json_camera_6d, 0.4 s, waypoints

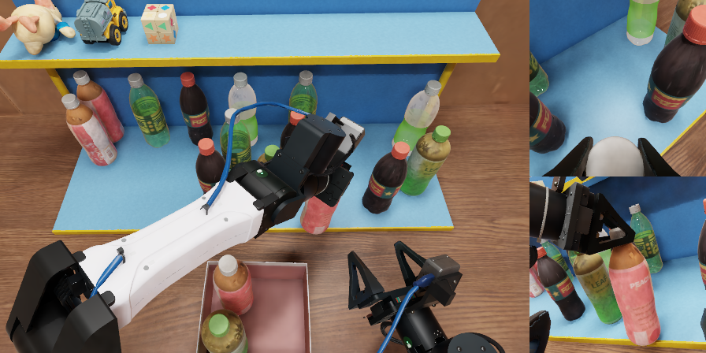R 178 123 561, -33 -78 54, 90 -8 43, 93. L 126 -18 644, 51 -18 84, 77 53 -35, 28. Camera 741, -1 -56 -83
{"right": {"position": [0.178, 0.123, 0.561], "rotation": [0.294, -0.624, -0.724, 0.897, -0.081, 0.434], "gripper": 0.093}, "left": {"position": [0.126, -0.018, 0.644], "rotation": [0.385, -0.828, -0.406, 0.771, 0.531, -0.352], "gripper": 0.028}}

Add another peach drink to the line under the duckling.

{"right": {"position": [0.178, 0.123, 0.561], "rotation": [0.294, -0.624, -0.724, 0.897, -0.081, 0.434], "gripper": 0.093}, "left": {"position": [0.015, -0.006, 0.568], "rotation": [0.219, -0.862, -0.458, 0.898, 0.361, -0.251], "gripper": 0.000}}
